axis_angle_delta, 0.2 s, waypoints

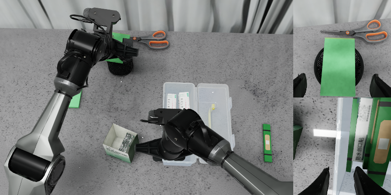R 237 -12 46, 2 16 -99, 9 -98 -16, 28. L 513 137 164, 66 -10 -75, -15 -99 0, 75. Camera 3 5 859, 45 4 -89, 4 -100 -2

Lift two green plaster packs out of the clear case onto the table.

right position: 0.0 0.1 -0.8; rotation: -0.03 1.00 -0.01 0.6; gripper: 2.9
left position: 0.0 0.0 0.0; gripper: 7.4
